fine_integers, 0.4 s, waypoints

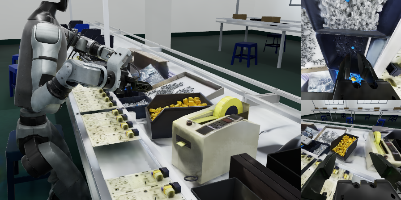R 238 -271 234, 87 40 -30, 41 -91 -4, 82. L 300 174 57, 14 1 -99, -99 -5 -14, 16. Camera 20 -1056 467, 29 90 -33, 95 -31 0
23803,-27079,23369,-22896,-4516,-16604,8180,30025,17374,5700,-21993,20934,-1477,1583

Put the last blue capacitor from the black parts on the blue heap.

23804,-27076,23370,-22881,-4532,-16611,8180,30456,17206,4177,-23567,19106,-1366,1548
